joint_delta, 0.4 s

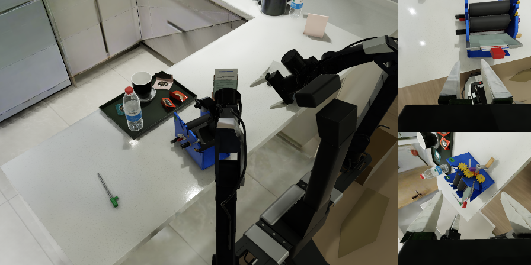R joints 33 84 -55 16 -8 98, 306 -165 251, 63 28 -72, -68 -25 -69, 98. L joints -48 108 -84 35 22 -29, 328 82 225, 55 -11 -83, -20 -98 -1, 32. Camera -235 649 1148, 48 -45 -75, -69 -73 0

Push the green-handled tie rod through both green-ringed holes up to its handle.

R500500500500500500501 L589456619405450574501
